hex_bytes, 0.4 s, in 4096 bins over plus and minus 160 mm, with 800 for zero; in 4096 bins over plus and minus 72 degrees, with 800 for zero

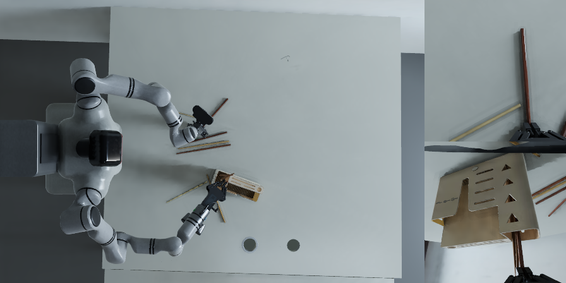R 114 1775 -142, 59 40 70, -76 -1 65, 6. L 27 1988 89, 22 96 14, 74 -7 -66, 5. Camera 1999, 4 100 1, 100 -4 0

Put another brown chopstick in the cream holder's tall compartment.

8C87F58D080085A809B308168116E6800800800FFF
